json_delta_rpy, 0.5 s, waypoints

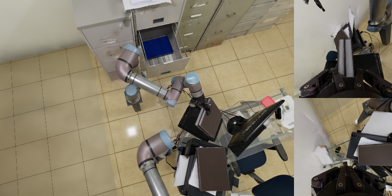R 272 -672 1326, 24 -28 -93, 40 90 -17, 1. L 472 -64 1241, 28 -70 -65, -52 46 -72, 55. Camera 39 -107 2306, 6 23 -97, 97 -26 0

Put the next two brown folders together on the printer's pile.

{"right": {"position": {"x": -0.6, "y": -0.7, "z": 0.8}, "rotation": {"roll": -0.1, "pitch": 0.0, "yaw": -0.1}, "grip": 0.00}, "left": {"position": {"x": -18.7, "y": -135.0, "z": 80.1}, "rotation": {"roll": -0.2, "pitch": -0.1, "yaw": -18.0}, "grip": 0.17}}
